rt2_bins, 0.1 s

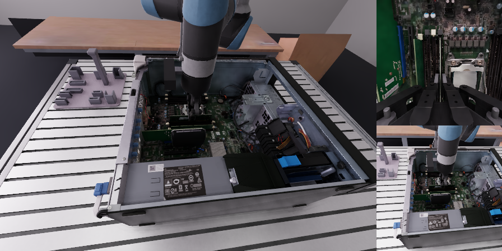R 329 181 65, 0 1 -100, -81 -59 -1, 4. Camera 631 313 414, -57 -26 -78, -50 87 7

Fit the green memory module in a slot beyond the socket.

0 128 128 128 128 128 128 255
